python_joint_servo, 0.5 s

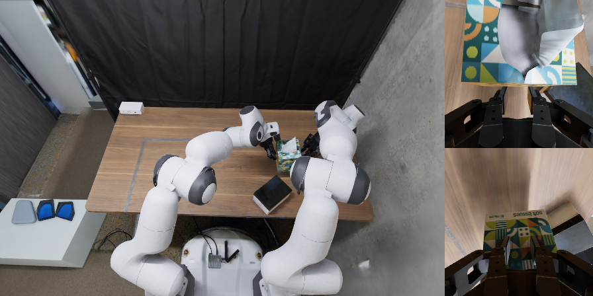R joints -7 30 -20 -96 35 99 6, 575 -394 175, -11 52 -85, -99 -1 12, 28. L joints -23 40 -15 -86 -26 132 25, 569 -247 160, -14 -48 -86, -99 -1 16, 28. Camera -128 -2 1236, 56 1 -83, 2 -100 0
right.servo_j([-0.123, 0.517, -0.355, -1.679, 0.609, 1.736, 0.109])
right.gripper.move(0.028)
left.servo_j([-0.398, 0.698, -0.265, -1.497, -0.449, 2.295, 0.430])
left.gripper.move(0.028)

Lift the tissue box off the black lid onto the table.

right.servo_j([-0.108, 0.590, -0.333, -1.688, 0.679, 1.794, 0.143])
left.servo_j([-0.424, 0.863, -0.265, -1.293, -0.418, 2.253, 0.447])
